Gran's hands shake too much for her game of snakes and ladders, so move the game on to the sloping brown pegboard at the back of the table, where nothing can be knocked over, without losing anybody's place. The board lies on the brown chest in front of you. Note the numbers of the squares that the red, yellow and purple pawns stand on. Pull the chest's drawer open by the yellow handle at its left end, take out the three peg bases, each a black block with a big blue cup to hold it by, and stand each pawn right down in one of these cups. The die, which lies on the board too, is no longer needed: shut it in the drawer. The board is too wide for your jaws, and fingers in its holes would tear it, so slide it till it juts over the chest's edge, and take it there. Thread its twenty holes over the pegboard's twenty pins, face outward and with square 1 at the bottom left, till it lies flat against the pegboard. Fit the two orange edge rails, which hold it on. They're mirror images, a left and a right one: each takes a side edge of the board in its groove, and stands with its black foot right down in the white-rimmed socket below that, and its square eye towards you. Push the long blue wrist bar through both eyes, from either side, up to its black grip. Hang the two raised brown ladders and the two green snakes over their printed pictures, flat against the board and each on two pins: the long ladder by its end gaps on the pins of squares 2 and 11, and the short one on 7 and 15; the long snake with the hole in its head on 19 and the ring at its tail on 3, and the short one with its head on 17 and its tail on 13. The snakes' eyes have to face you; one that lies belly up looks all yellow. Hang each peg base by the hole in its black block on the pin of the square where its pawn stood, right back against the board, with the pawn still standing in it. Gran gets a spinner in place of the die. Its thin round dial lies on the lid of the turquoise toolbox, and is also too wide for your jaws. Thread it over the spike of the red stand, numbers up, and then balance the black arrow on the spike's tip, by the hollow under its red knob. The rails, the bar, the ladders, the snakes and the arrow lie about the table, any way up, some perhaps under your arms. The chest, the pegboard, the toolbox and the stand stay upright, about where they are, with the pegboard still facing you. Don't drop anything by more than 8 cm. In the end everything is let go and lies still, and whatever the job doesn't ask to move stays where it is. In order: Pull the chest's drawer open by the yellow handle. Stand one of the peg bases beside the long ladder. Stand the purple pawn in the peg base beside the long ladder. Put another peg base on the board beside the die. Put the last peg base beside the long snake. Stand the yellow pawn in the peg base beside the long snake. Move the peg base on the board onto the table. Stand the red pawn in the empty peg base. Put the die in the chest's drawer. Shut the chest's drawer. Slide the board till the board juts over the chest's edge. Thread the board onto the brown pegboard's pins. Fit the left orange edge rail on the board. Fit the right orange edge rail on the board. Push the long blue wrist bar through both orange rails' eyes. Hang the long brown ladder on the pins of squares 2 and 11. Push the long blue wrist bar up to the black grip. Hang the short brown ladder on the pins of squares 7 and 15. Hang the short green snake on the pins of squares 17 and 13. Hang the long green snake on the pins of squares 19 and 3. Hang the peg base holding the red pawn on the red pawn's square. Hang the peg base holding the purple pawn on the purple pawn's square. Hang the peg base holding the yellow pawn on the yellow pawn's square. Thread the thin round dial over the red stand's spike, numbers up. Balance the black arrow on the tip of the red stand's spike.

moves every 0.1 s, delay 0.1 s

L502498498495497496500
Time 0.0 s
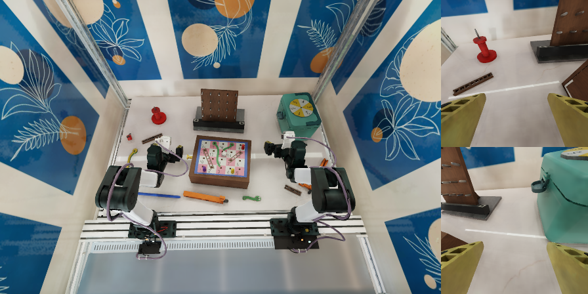C560 R567725392478542588597515517093 L434727389509542590599504489093

L503496496489493491500
L503492496485490487500
L504485499485487485500
L504489497483486485493
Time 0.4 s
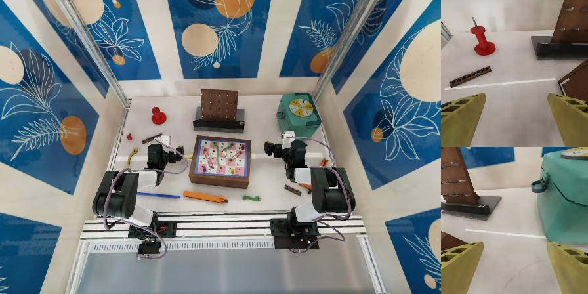C560 R567725392478542588597515517093 L435728388508550586600497492093

L503496492479485485493
L502499490478485485492
L502496489479485485495
L502494489479485485493
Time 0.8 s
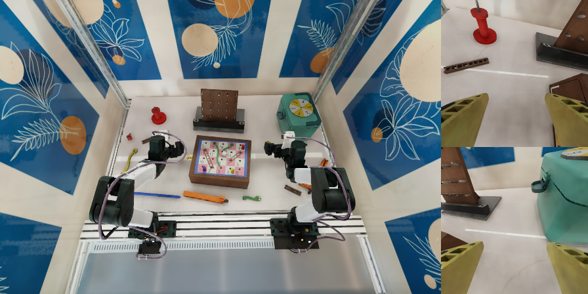C560 R567725392478542588597515517093 L437725388507564577598481507084

L503492489480485484495
L505491489480486484492
L506492487479487484494
L507495486478487483493
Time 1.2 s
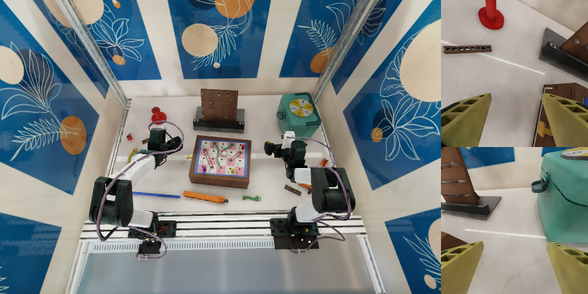C560 R567725392478542588597515517093 L437722386506575565592471525074

L508498486477487483495
L509501484476487483493
L508500484476487483495
L507498484477487482492
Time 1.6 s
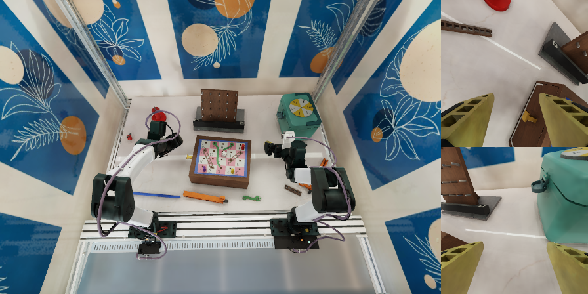C560 R567725392478542588597515517093 L439720385511584554585464539067

L507497485477487482494
L508497484476487482493
L509496484476487482495
L509496483476487482493
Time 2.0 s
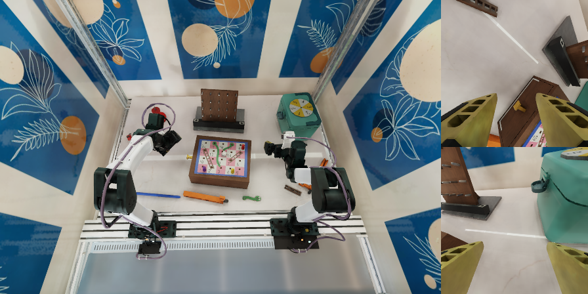C560 R567725392478542588597515517093 L441719383520590538572460557057

L509495482476487482495
L510495482476487482493
L511494482476487482495
L511493482475487482495
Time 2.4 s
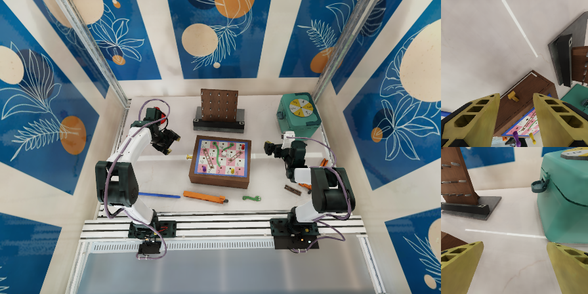C560 R567725392478542588597515517093 L442718381528592526560462571049

L511492483475487481500
L511492482475487481500
L512492481475487481500
L513491481475487481500
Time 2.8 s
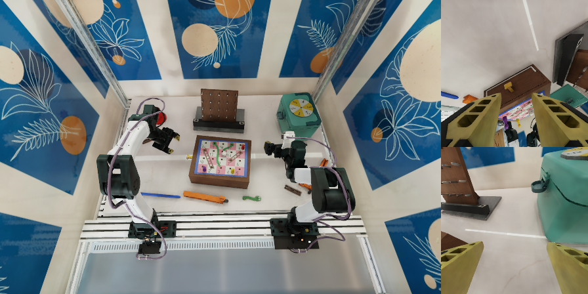C560 R567725392478542588597515517093 L444716379541590512543469584045

L514490482474487481500
L514490483474486481500
L515491482474486480500
L518495482474486480500
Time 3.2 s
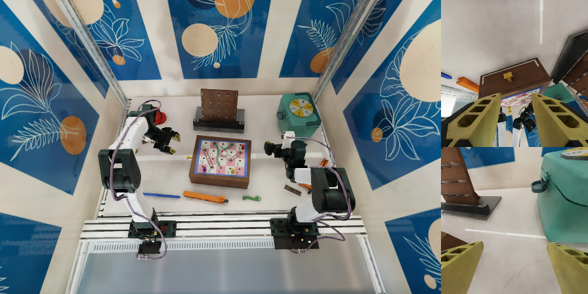C560 R567725392478542588597515517093 L447715377552585503531478592045

L520499482474487481500
L517499485479490485500
L515502486483493489500
L513504486487495492500
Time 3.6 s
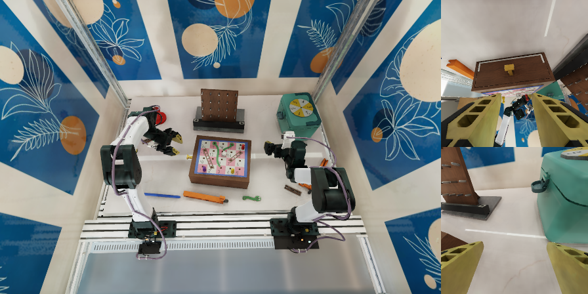C560 R567725392478542588597515517093 L451716375564577496518490598045

L513508485488496493500
L511509487490497494500
L511508491492498495500
L512507493493498495500
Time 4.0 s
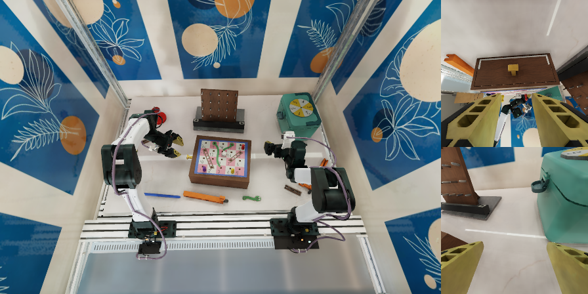C560 R567725392478542588597515517093 L452718373566575494514495599045

L513508492493499495500
L512507491493499495500
L510505492493499496500
L508503492493499496500
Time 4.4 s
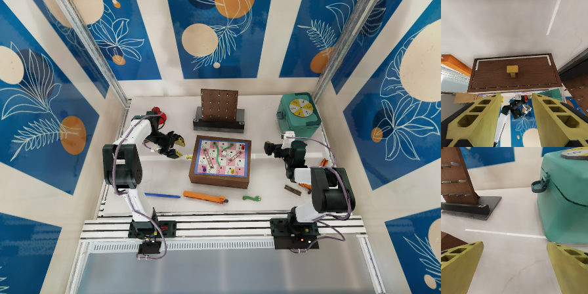C560 R567725392478542588597515517093 L454720374567574495514494599045

L507502492493499496500
L506502491492499496500
L506502491492499496500
L506502491492499496500
L506502491492499496500
L506502491492499496500
L506502491492499496500
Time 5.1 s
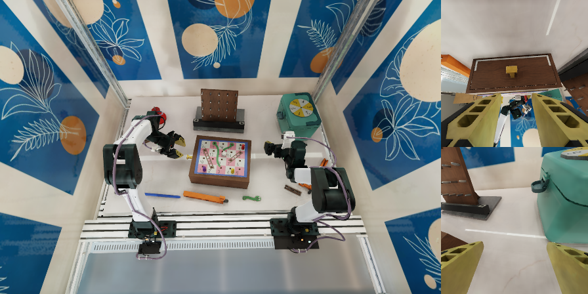C560 R567725392478542588597515517093 L454720374567574495514494599045

L506501491493499496500
L504500491494499497500
L503499492495500498500
L502499492496500499500
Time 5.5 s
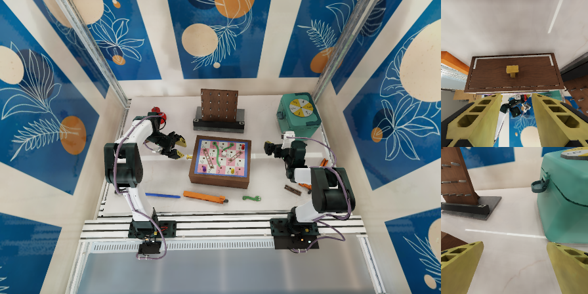C560 R567725392478542588597515517093 L455721373569572493513497599045

L501499493496500499500
L501499493496500500500
L501499493496500500500
L501499493496500500500
L501499493497500500500
L501499493497500500500
L501500494
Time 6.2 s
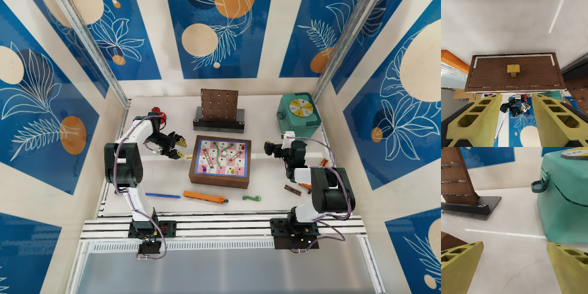C560 R567725392478542588597515517093 L455721373569572493513498599045

L500499494
L500499495
L500499495
L500499495
L500499495
L500499495
L500499495
L500499495
L500499497
L500498498
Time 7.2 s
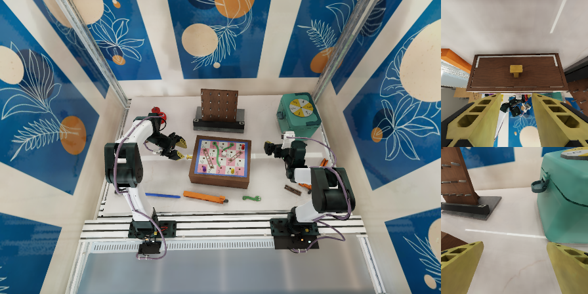C560 R567725392478542588597515517093 L456721372569571491513500599045

L500498499
L500498500
hold
L500498500
hold
hold
L500498500
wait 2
L513502493500500498500
L526506487500500496500
L524504490501500496500
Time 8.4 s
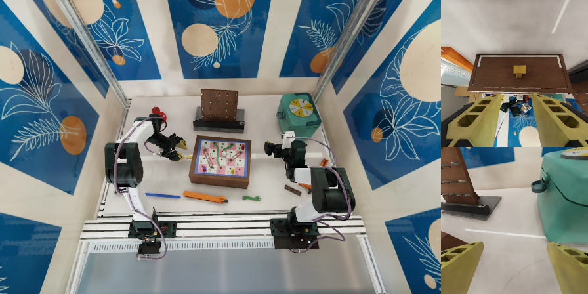C560 R567725392478542588597515517093 L456722371570571490513502599045

L526500496505499495500
L524498503508497494500
L525499501508497494500
L529501500507500493500
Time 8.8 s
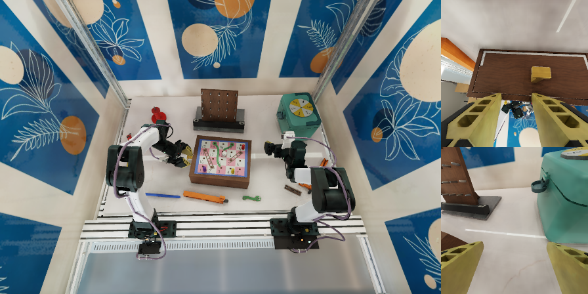C560 R567725392478542588597515517093 L463725364571569487512506599045

L529502501505500493500
L526503502505501493500
L523501503505501493500
L521500504506501494500
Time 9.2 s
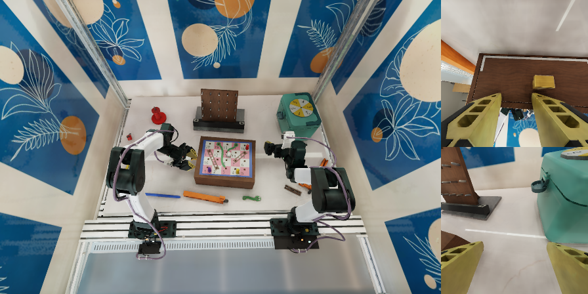C560 R567725392478542588597515517093 L468728362572568488511506599045

L519500504506502494500
L518500505506502495500
L517502505506502495500
L517505504506502496500
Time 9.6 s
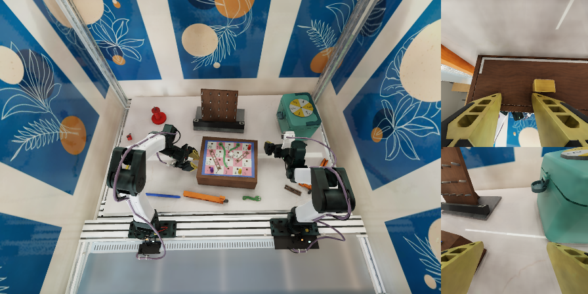C560 R567725392478542588597515517093 L471729362574567489510505599045

L515505504505502497500
L512504504505502498500
L510504503504502498500
L509505503504502499500
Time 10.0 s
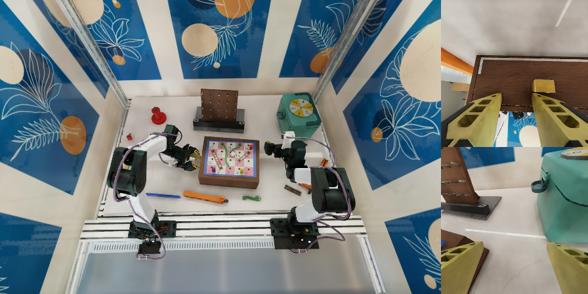C560 R567725392478542588597515517093 L473729362575565490510504599045

L508504503504502499500
L508504502504502499500
L508504502504502499500
L508504503504502499500
L508504503504502499500
L508504502504502499500
L508505503504502499500
L508504503504502499500
L508504502504502499500
L508505502504502499500
L510505503504502499500
L512506503505503498500
L511506503505503499500
L510506503505503499500
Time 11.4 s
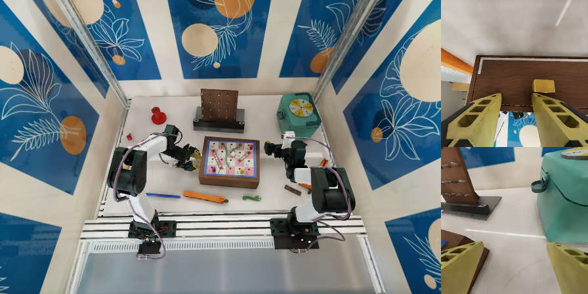C560 R567725392478542588597515517093 L473729362575565490510503599045

L508505502504502499500
L506504502503502500500
L506504502503502500500
L506504502503502500500
L506504502503502500500
L506504503503502499500
L506504503503502499500
L506504502503502500500
L506504502503502500500
L506504502503502500500
L506504502503502500500
L506504503503502500500
L506504503503502500500
L506504503503502499500
L506504503503502500500
L506504503503502500500
L506504503503502500500
L506504503503502499500
L506504502503502500500
L506504503503502500500
L506504503503502500500
L506504503503502499500
L506504503503502499500
L506504502503502500500
L506504503503502500500
L506504503503502500500
L506504502503502499500
L506504502503502500500
L506504502503502500500
L506504503503502500500
L506504503503502499500
L506504503503502499500
L506504503503502500500
L506504502503502500460
L506504502503502500460
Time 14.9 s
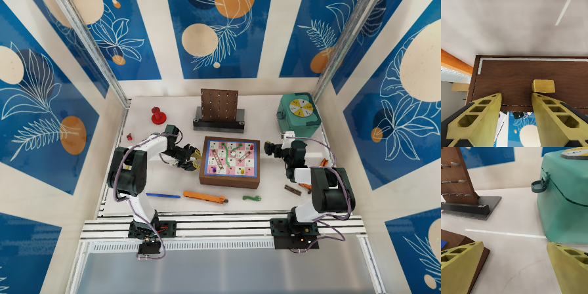C560 R567725392478542588597515517093 L474729362575565490510503599033

L505504502502502499478
L505503501
L505502501
L505502501
L504502501
L505503501
L505502501
L505502501
L505502501
L505502501
L504502501
L504502501
L504502501
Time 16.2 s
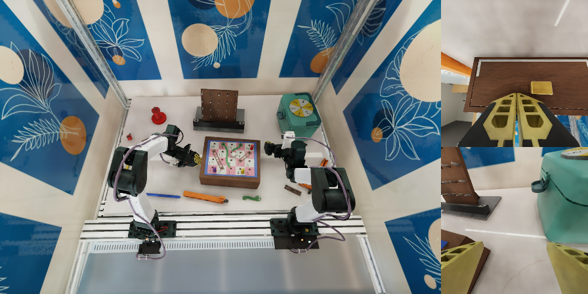C560 R567725392478542588597515517093 L474730362575566490511502599000

L504501501
L504501501
L504501501
L504501501
L504501501
L504501501
L503500501
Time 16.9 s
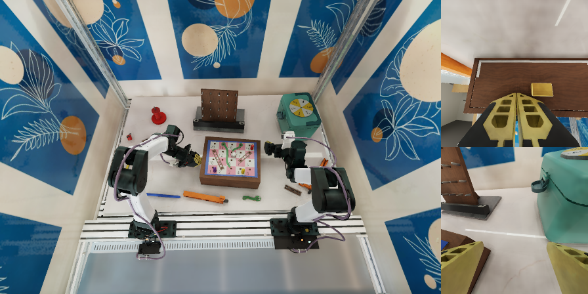C560 R567725392478542588597515517093 L474730362575566490511502599000

L502499501
hold
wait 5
L495491501
L490482502
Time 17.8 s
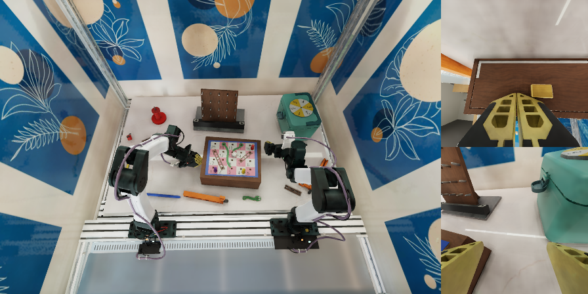C560 R567725392478542588597515517093 L475730362575565490512502599000

L485478508502499500517
L480474514501498502517
L481478517501497503539
L481485516500496505528
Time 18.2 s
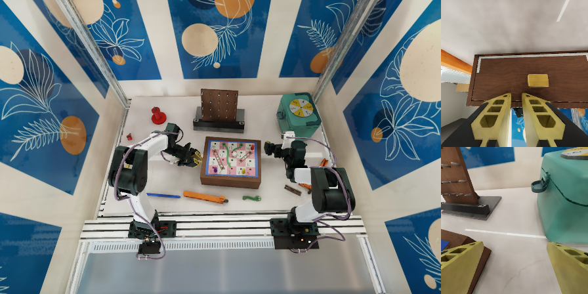C560 R567725392478542588597515517093 L474726364576564489514499599022

L482495510498496506514
L482499509497496507500
L481499511497495507500
L480499514498495508500
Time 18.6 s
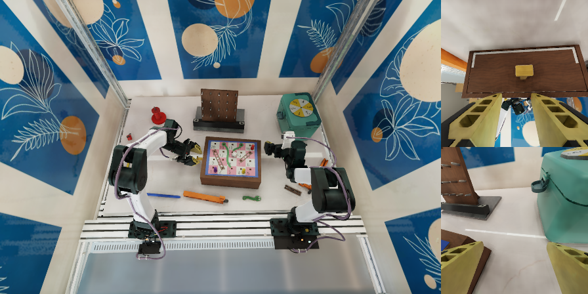C560 R567725392478542588597515517093 L474724367576564490514498599043

L480499511499495508500
L481500508499496507500
L481500505498496507500
L481500505498496508500
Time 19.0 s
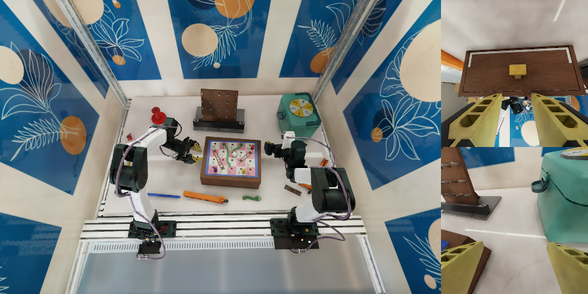C560 R567725392478542588597515517093 L473724369576564491513498599043

L482500505499496508500
L482500506499496507500
L482500506499496507500
L482500506499496507500
L482500506499496507500
L482500506499496507500
L482500506499496507500
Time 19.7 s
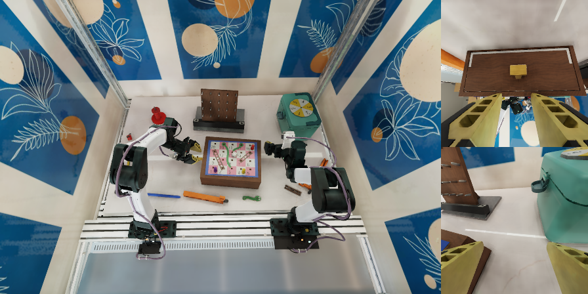C560 R567725392478542588597515517093 L473724369576564491513499599043

L485501504499497507500
L490502501499498506500
L495502499499499504500
L496501499
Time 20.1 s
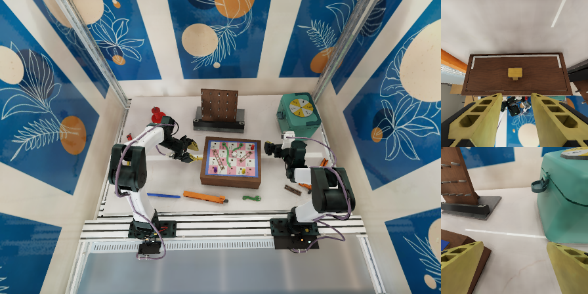C560 R567725392478542588597515517093 L470724370574567492510500599043

L497500499
L497500500
L498500500
L498500500
L498500500
L498500500
L498500500
L498500500
hold
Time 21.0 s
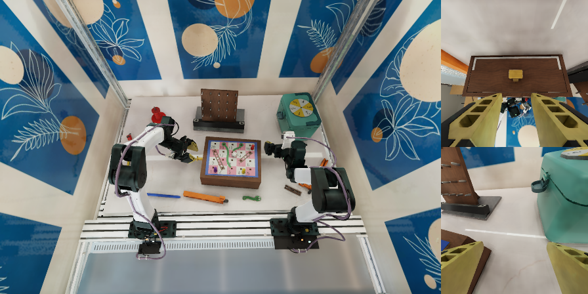C560 R567725392478542588597515517093 L469724370573568492510500599043

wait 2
L503507499
L507514499
L508516499
L509520498
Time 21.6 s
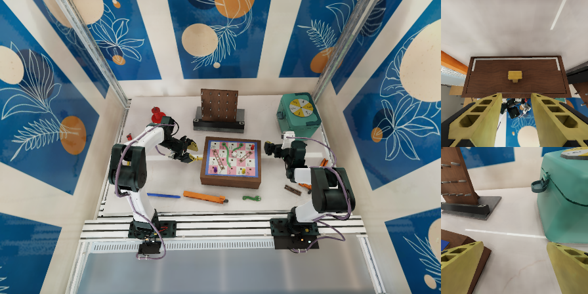C560 R567725392478542588597515517093 L469725370572569493509500600043

L510521498
L510521498
L509518499
L508517499
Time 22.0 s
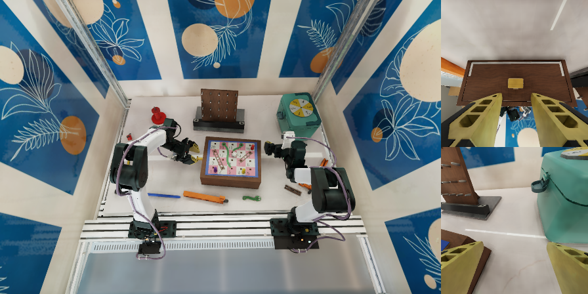C560 R567725392478542588597515517093 L471728370572569493509501600043

L508516499
L509517498
L509517498
L508515498
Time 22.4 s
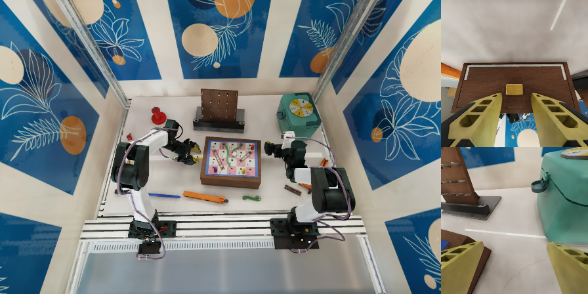C560 R567725392478542588597515517093 L472731370572569493509500600043

L506513498
L504511498
L504510497
L504510496
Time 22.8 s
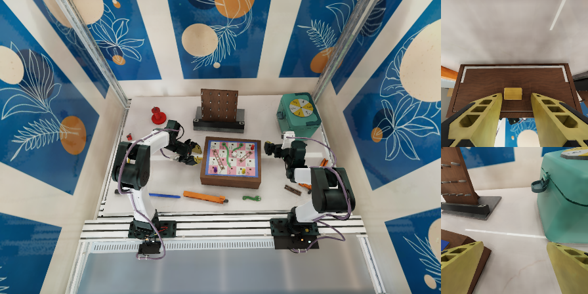C560 R567725392478542588597515517093 L473732371572569494509500600043

L504510496
L504510496
L503510496
L503510496
L503508497
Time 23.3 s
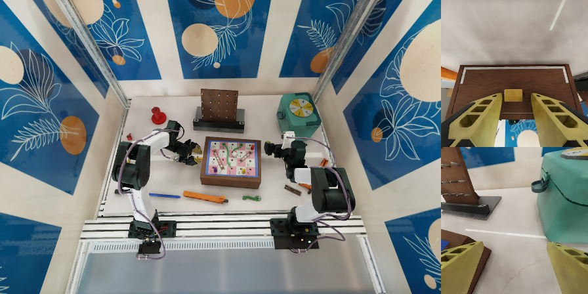C560 R567725392478542588597515517093 L473732370572569494509500600043

L503506498
L503506498
L503506498
L502506498
